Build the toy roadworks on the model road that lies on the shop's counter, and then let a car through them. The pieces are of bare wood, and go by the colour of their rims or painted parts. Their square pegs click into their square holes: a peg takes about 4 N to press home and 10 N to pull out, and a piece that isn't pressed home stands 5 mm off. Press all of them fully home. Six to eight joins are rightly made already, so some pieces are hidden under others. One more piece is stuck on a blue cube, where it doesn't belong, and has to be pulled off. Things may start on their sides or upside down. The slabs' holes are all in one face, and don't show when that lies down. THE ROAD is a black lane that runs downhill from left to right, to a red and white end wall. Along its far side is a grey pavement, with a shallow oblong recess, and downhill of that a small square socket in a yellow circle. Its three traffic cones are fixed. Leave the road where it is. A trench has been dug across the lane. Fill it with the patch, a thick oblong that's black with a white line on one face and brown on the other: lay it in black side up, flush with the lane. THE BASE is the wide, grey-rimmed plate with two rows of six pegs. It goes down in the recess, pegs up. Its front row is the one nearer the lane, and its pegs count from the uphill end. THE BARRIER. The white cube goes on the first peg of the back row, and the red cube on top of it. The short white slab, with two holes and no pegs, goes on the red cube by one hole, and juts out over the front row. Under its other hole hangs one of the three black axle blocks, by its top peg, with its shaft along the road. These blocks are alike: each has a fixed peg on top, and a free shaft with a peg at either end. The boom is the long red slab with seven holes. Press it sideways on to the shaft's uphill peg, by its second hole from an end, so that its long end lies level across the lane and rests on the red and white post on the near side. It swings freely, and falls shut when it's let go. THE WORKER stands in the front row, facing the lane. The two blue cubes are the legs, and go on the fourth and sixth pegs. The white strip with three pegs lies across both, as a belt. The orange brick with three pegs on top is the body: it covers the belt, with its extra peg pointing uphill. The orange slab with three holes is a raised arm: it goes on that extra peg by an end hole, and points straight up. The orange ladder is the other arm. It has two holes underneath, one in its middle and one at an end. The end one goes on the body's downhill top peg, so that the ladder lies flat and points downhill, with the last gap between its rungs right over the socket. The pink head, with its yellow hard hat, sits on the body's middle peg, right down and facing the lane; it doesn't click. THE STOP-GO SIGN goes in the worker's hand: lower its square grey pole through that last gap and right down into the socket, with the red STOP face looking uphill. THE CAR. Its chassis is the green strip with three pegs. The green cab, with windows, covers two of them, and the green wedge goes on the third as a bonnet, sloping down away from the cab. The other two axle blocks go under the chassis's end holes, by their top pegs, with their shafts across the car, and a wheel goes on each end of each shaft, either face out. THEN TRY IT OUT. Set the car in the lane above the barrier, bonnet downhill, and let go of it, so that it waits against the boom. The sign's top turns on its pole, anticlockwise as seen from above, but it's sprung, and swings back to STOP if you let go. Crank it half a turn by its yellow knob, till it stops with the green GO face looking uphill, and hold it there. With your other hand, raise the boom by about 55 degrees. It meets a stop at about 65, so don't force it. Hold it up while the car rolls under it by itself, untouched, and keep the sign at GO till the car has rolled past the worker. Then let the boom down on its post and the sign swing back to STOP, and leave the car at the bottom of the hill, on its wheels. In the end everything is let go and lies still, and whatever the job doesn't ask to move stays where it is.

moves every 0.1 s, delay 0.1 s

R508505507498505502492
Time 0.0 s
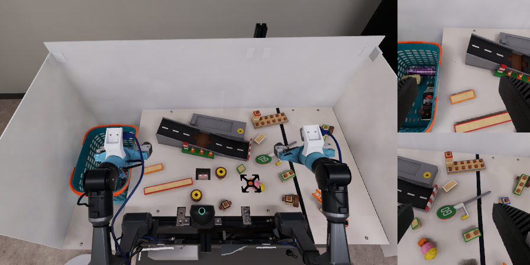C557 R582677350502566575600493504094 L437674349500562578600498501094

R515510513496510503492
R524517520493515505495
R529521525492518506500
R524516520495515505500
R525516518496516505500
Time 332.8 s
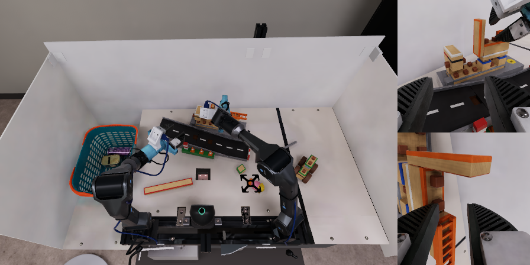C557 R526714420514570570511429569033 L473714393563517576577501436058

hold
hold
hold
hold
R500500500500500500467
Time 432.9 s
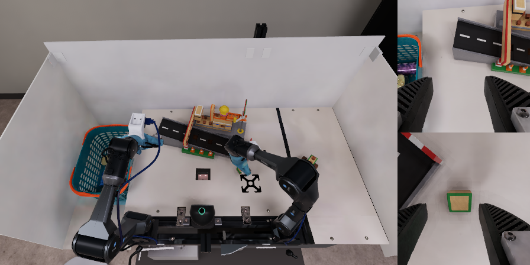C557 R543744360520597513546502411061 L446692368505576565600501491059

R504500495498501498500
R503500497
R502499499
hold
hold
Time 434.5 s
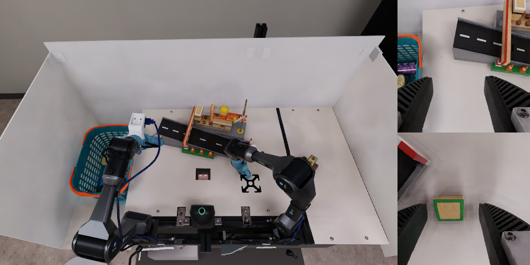C557 R545751358523597510545498411061 L446692368505576565600501491059

R500507504
R500504504
R500502504
R500502504
R500502503
R500502503
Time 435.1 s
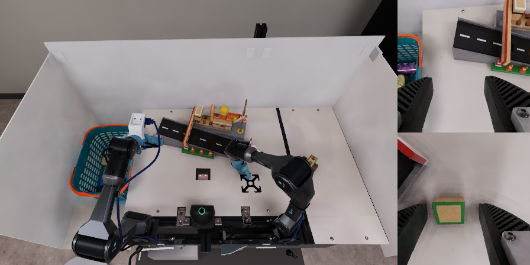C557 R545752358523597510545499411061 L446692368505576565600501491059

R500502503
R500501502
hold
hold
hold
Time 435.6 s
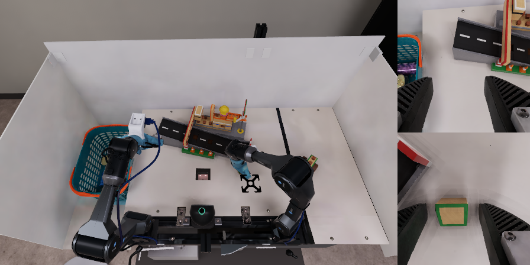C557 R545753359522597511545500411061 L446692368505576565600501491059

R500500500500500499460
R500500500500500499460
R500500500500500500460
R499499499500500500470
R499499500500500500470
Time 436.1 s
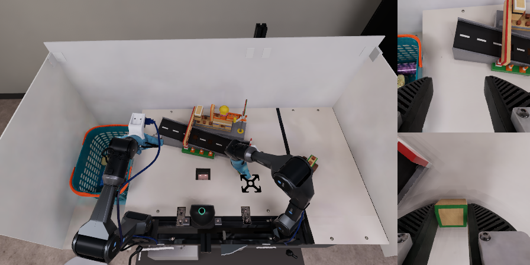C557 R545753359523597511545500411031 L446692368505576565600501491059

R499499500500500500470
R499499499
R499499500
R500499500
hold
R500490501501499501490
R499480502
R505464506503498504490
R510451510505496506490
R527448513505494507490
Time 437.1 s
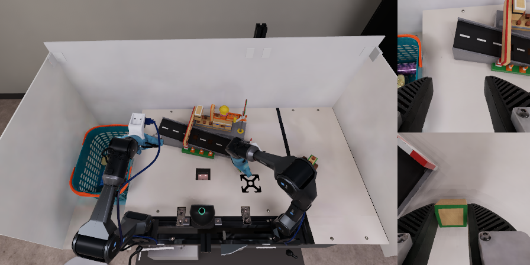C557 R546747361521597514546503411031 L446692368505576565600501491059

R540450513504492506490
R546462509502492503490
R544472505501492501490
R541478503501492501490
R528485501500494501490
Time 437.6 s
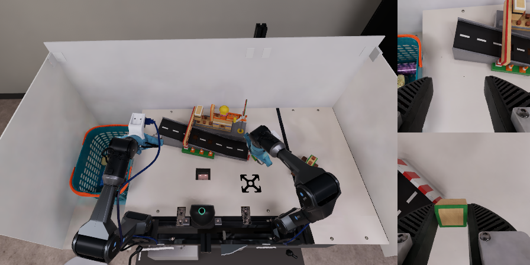C557 R562731366514597519553509416031 L446692368505576565600501491059

R529489498500494501490
R533491495499494500490
R540490495500493499490
R530493495500494499490
R530495492499494499490
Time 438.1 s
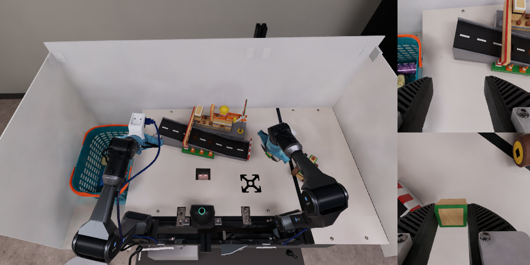C557 R576726366514597520559509420031 L446692368505576565600501491059

R533496490499493499490
R539497488499492499490
R529497491500494499490
R528499488500494499490
R530500487500494499490
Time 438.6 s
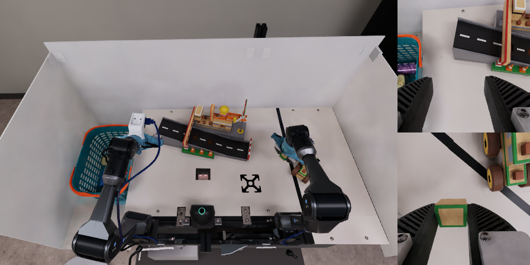C557 R590725362514597518565505424031 L446692368505576565600501491059

R537501484500492498490
R527500490501493499490
R524502491502494498490
R522504491502494498490
R522505490502495498490
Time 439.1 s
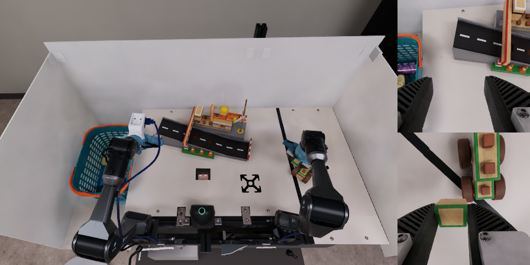C557 R603727356515598516570501429031 L446692368505576565600501491059

R520504491502495499490
R515502495502496499490
R511503497503497499490
R508504499503497499490
R506505499503498499490
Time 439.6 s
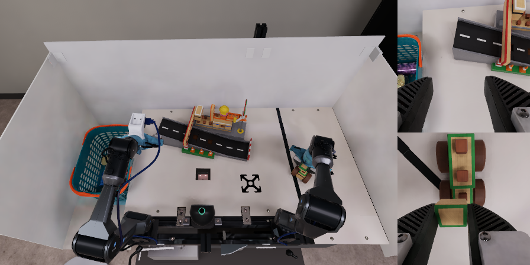C557 R610729351515598515573499432031 L446692368505576565600501491059

R505504500503498499490
R505504500503499499490
R506504500503499499490
R505503501504499499490
R504501502504499499490
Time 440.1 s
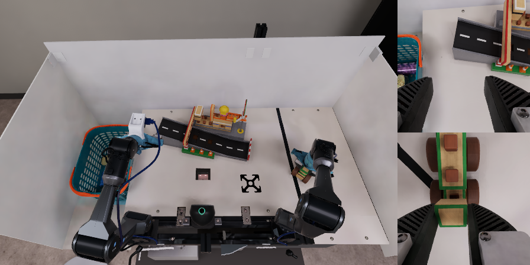C557 R612732349516598514574498433031 L446692368505576565600501491059

R502499504504499500490
R501497505503499500490
R501497505503500500490
R501497505503500499490
R501497505503500499490
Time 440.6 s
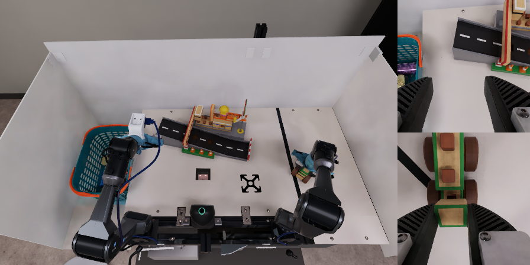C557 R612733349516598515575498434031 L446692368505576565600501491059

R501497504503500500490
R500498503
R500498502
hold
hold
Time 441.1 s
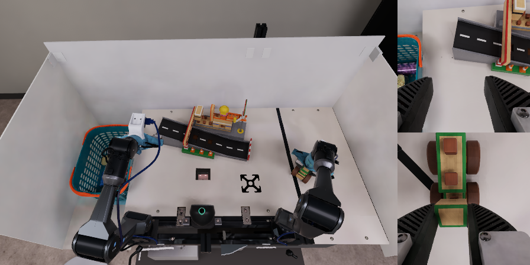C557 R612732350515597517575500434031 L446692368505576565600501491059

hold
R502502501
R503505503
R504507504
R503509504
R502510501
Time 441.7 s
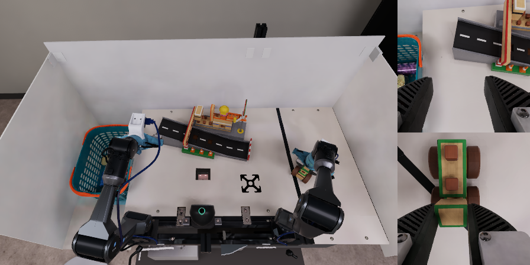C557 R613732351517597519575500434031 L446692368505576565600501491059

R500509499
R500507498
R499506498
R499506498
R499506498
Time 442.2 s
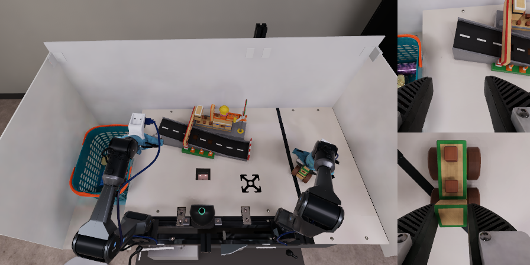C557 R614733352517597520575501434031 L446692368505576565600501491059

R499505498
R499504499
R500502499
hold
hold
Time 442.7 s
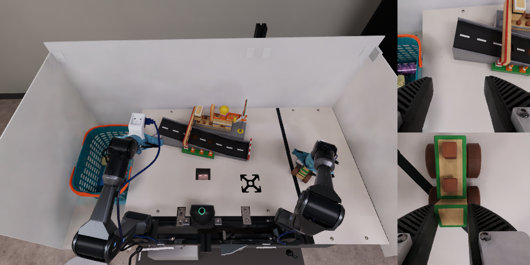C557 R614735351516597518575500434031 L446692368505576565600501491059

hold
R500502501
R501504501
R501506501
R500507500
R500504500
R500502500
hold
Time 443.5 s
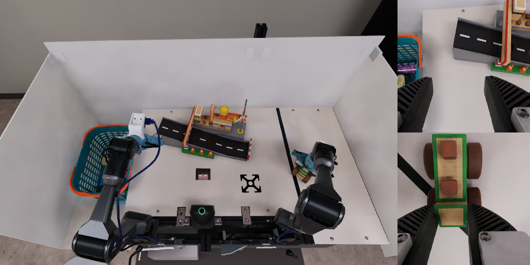C557 R614737352516597518575500434031 L446692368505576565600501491059

hold
R499504497498500501490
R497508494497500501490
R496512492496500502490
R495513491496501502490
R493516488494501503490
R492518486493501504490
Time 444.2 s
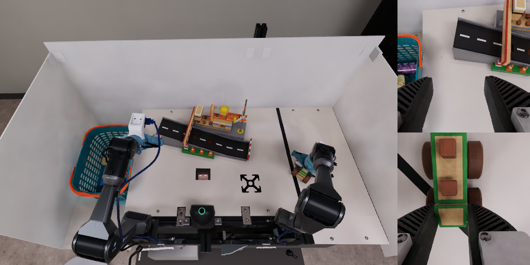C557 R614738351515597517575500434031 L446692368505576565600501491059

R492516487493500504490
R492514487493500503490
R497505494497500501490
R502496503502500499490
R501498502
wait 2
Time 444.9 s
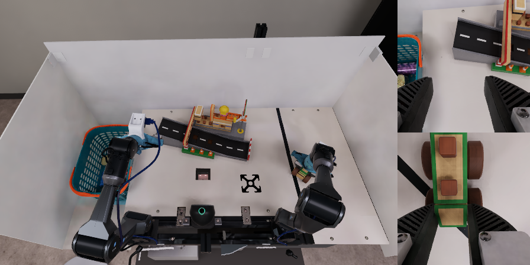C557 R614739352516597518575500434031 L446692368505576565600501491059

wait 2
R499500499500500500520
R500500499500501500520
R500499499500500500517
R500499500
hold
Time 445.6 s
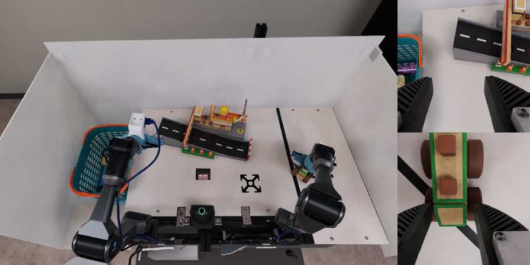C557 R614739352516597518575500434049 L446692368505576565600501491059

hold
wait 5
R499490500500500500512
R499481499500500500512
R500472498501501497506
R501467498503501495500
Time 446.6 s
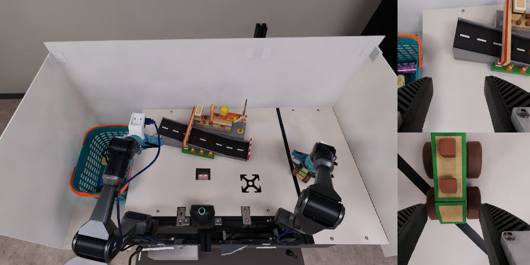C557 R614736351516597519575500434060 L446692368505576565600501491059

R506472499506502490500
R511477501509502485500
R515482505512502483500
R516485508514501482500
R515487513516500483500
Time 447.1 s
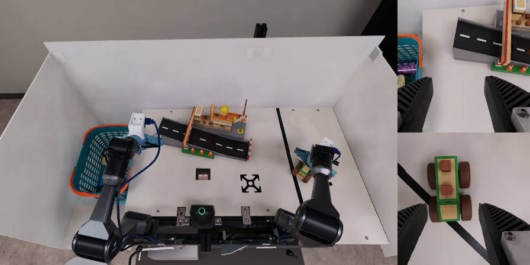C557 R617726352531591529573497431060 L446692368505576565600501491059

R513489514516499485500
R510492513513499488500
R506496512510498492500
R503499512508497494500
R501500512507496495500
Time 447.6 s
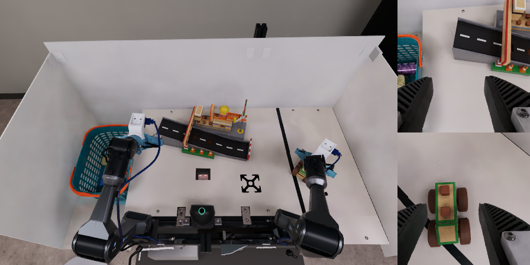C557 R621724355545578543572497430060 L446692368505576565600501491059

R499501512507496495500
R499501512508496495500
R499500510506496496500
R500498507504497498500
R500497505502498498500
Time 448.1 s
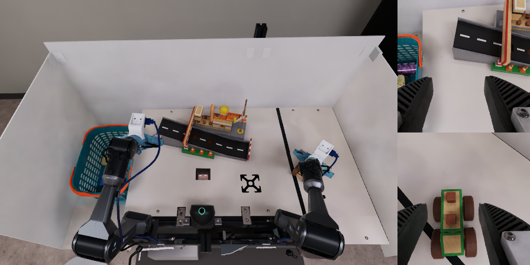C557 R621725359547572551574500433060 L446692368505576565600501491059

R499498503
R499498502
R500498502
R499499502
R499499502
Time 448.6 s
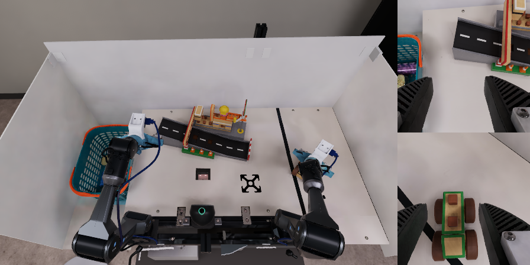C557 R621725359547571552574500433060 L446692368505576565600501491059

hold
hold
R503508502
R506517504
R507522506
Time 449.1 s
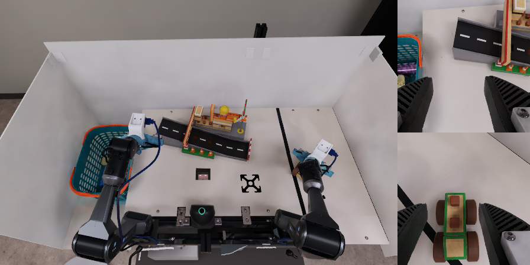C557 R621725360547570554575500434060 L446692368505576565600501491059

R508524505
R507520504
R506515503
R506513502
R506513501
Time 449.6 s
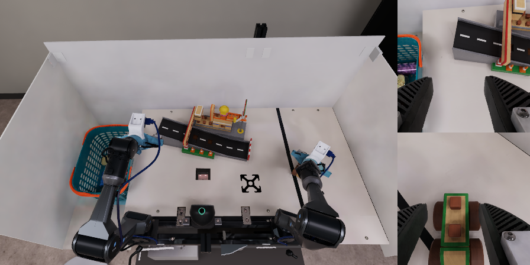C557 R623732363547569555576500435060 L446692368505576565600501491059

R505513500498502501500
R505513500498502501500
R505513499498502501500
R505512499
R505509498
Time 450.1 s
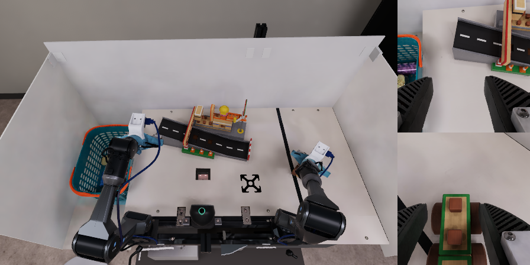C557 R624735364547570554576500435060 L446692368505576565600501491059

R504507497
R503506497
R503506496
R503505496
R503505496
